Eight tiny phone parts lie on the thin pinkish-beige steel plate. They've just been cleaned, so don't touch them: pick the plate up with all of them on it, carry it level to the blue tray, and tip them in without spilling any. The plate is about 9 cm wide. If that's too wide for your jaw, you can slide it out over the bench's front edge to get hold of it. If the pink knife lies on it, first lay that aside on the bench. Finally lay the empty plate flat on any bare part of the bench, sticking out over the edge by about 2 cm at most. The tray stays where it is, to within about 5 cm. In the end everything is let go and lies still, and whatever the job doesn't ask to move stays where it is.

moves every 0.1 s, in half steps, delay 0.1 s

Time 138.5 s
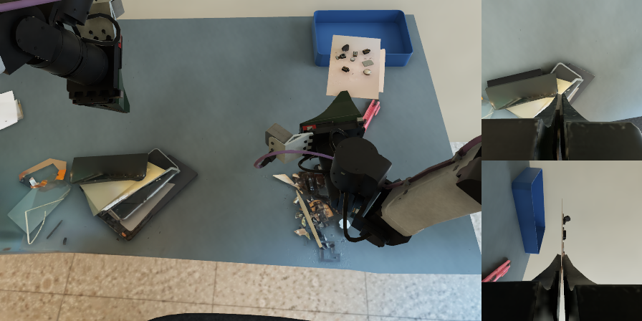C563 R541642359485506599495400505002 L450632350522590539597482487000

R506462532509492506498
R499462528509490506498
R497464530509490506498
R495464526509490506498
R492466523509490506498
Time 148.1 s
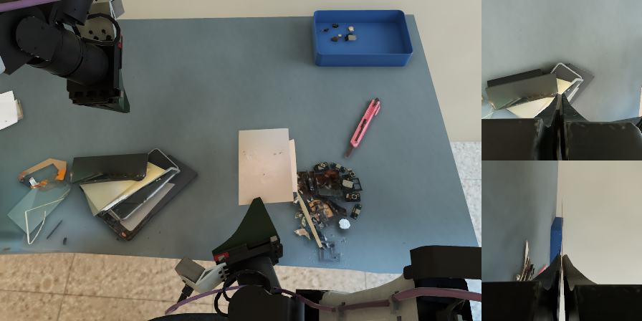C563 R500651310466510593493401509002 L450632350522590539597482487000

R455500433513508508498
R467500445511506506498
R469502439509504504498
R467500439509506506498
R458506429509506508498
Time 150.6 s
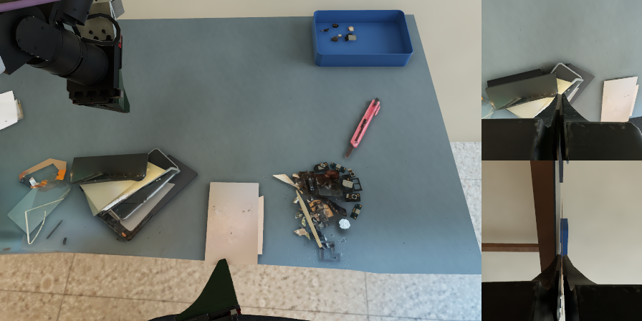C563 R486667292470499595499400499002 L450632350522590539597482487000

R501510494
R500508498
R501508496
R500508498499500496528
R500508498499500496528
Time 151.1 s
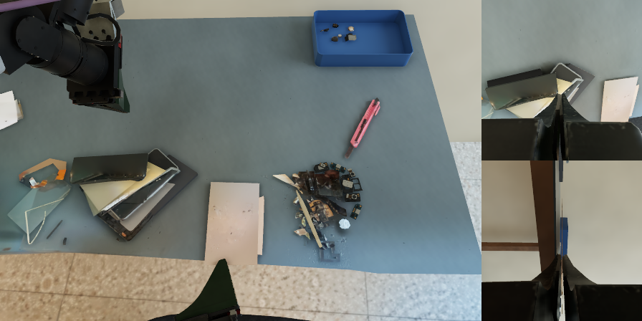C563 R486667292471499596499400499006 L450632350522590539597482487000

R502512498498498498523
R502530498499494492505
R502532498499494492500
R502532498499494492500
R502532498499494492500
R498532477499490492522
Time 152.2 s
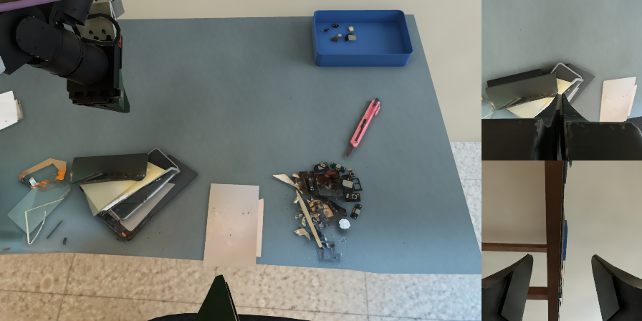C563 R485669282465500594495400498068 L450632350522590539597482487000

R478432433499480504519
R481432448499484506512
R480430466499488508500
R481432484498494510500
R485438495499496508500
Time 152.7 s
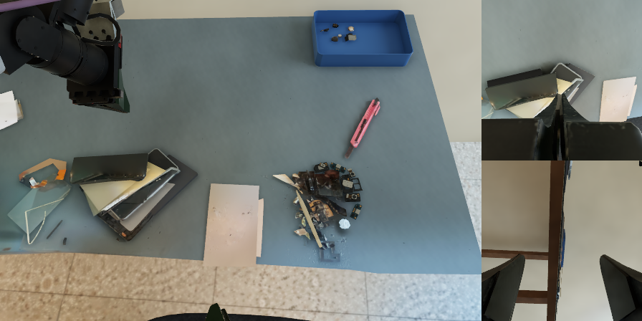C563 R484669273457501590494400498086 L450632350522590539597482487000

R484438499499498508500
R486438499496498509500
R486444499497498508500
R490456500499498508500
R494478501499498506500
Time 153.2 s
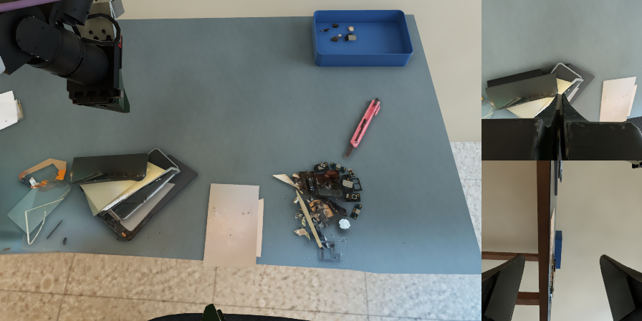C563 R483663272456500590495400498086 L450632350522590539597482487000

hold
hold
R502502502
L500500500500500500540
L500500500500500500540
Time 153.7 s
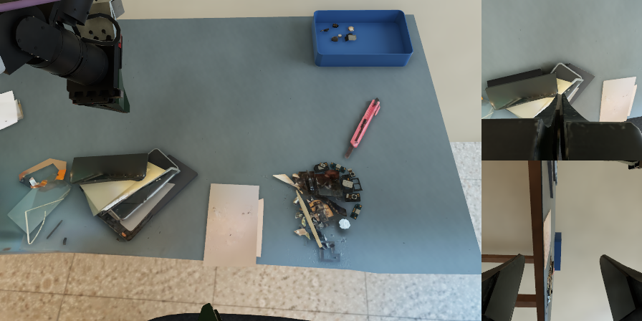C563 R482661272455500589497400498086 L450632350522590539597482487006

L500502500498500500540
R502502502 L500502500498500500540
R502504502 L500500500500500500540
R502504502 L500502500500500500525
L500500500500500500506
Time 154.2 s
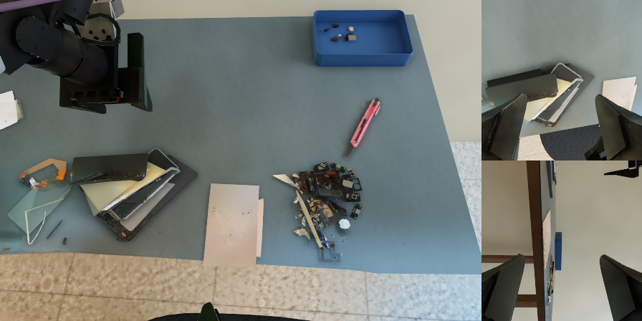C563 R482661272455500589498400499086 L450632350522590539598482487082

hold
hold
hold
hold
hold
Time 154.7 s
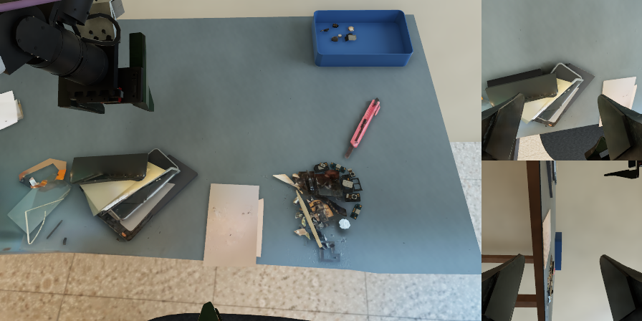C563 R482661272455500589498400499086 L450632350522590539598482487086

hold
hold
hold
hold
hold
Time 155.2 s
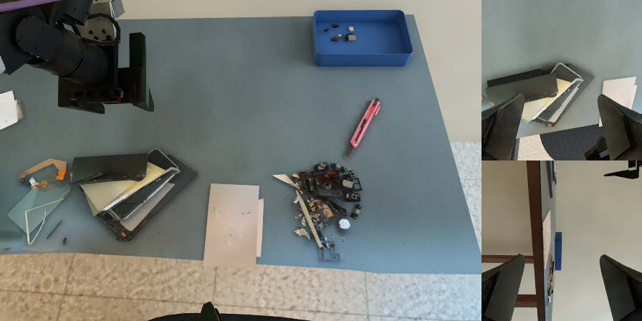C563 R482661272455500589498400499086 L450632350522590539598482487086

hold
hold
hold
hold
hold
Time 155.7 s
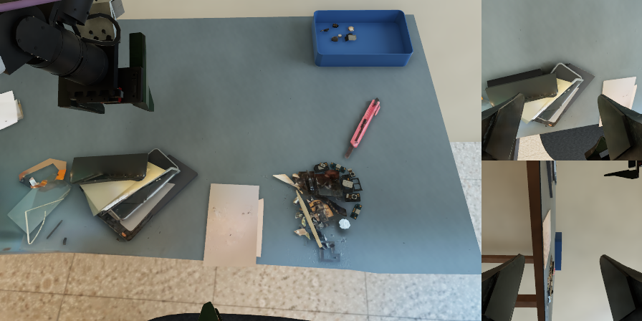C563 R482661272455500589498400499086 L450632350522590539598482487086

done
